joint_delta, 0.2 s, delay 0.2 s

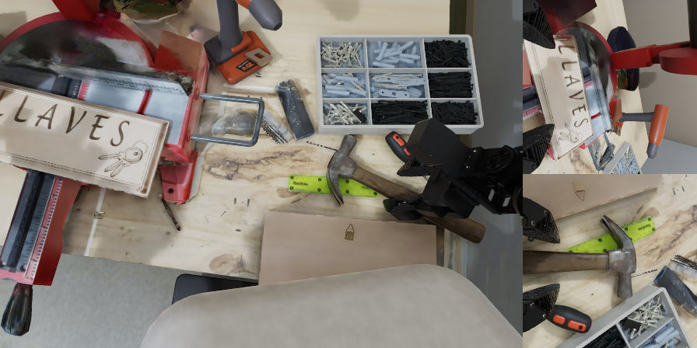R joints -35 -63 47 -133 -37 69 30, 356 -178 29, 15 36 -92, 93 -37 1, 54. L joints 25 25 72 -152 -4 76 -95, 266 444 262, 75 -32 -59, -38 -92 2, 92. Camera 154 32 776, 26 3 -97, 12 -99 0

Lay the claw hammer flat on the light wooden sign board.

R496501522512500483489501
